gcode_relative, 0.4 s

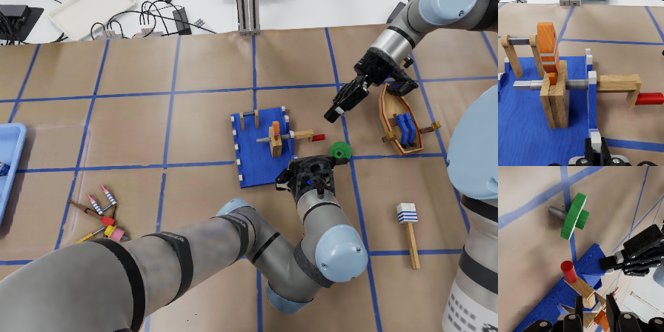R 623 -192 95, -55 66 -51, -65 3 76, 25. L 521 -104 46, 78 9 -61, 12 -99 0, 10. Camera 226 -16 698, 41 4 -91, -2 -100 -5

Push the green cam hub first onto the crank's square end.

T1 G91 G1 X7.1 Y-20.9 Z-21.1 A-11.0 B11.5 C1.7 S25.7
T2 G91 G1 X0.0 Y0.0 Z0.0 A0.0 B0.0 C0.0 S0.1
